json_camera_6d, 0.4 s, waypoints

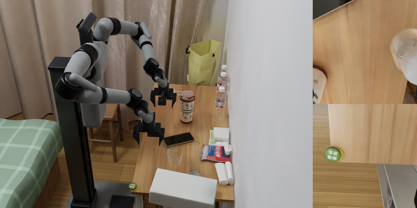R -32 173 1675, 1 82 57, 100 4 -7, 89. L 38 8 1992, 1 81 58, -100 -5 8, 89. Camera 1319, 0 -83 -56
{"right": {"position": [-0.032, 0.173, 1.675], "rotation": [0.084, -0.568, 0.819, 0.996, 0.040, -0.075], "gripper": 0.089}, "left": {"position": [0.038, 0.008, 1.992], "rotation": [-0.093, 0.580, -0.809, -0.996, -0.047, 0.081], "gripper": 0.089}}

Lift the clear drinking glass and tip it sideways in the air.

{"right": {"position": [-0.035, 0.186, 1.640], "rotation": [0.096, -0.561, 0.823, 0.995, 0.044, -0.086], "gripper": 0.089}, "left": {"position": [0.053, 0.051, 1.942], "rotation": [-0.101, 0.573, -0.813, -0.995, -0.046, 0.091], "gripper": 0.089}}
